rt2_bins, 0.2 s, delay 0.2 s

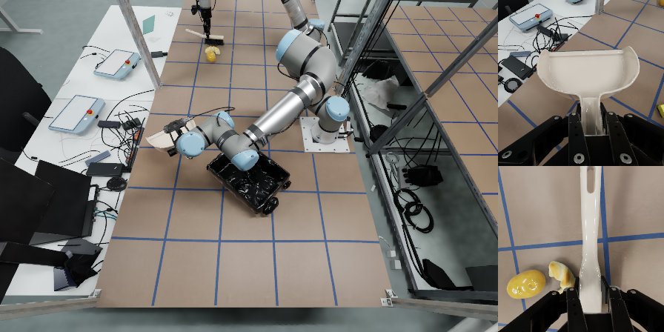R 732 -455 78, 1 17 -99, -7 -98 -17, 35. L 720 606 207, 34 -48 -81, -82 -58 0, 30. Camera 453 1132 999, -3 -48 -87, -100 -1 3

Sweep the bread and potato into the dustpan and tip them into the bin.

0 128 128 128 128 128 128 254 139 81 119 129 128 115 255
